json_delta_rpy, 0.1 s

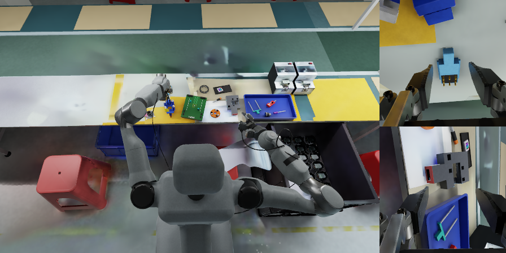R 503 -319 132, 82 18 -55, 57 -8 82, 57. L 774 171 55, 50 -3 -86, 7 100 0, 41. Camera -160 26 1257, 47 -1 -88, -2 -100 0

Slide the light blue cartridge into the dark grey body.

{"right": {"position": {"x": 3.4, "y": 0.3, "z": -3.3}, "rotation": {"roll": -3.4, "pitch": 0.5, "yaw": 2.2}}}
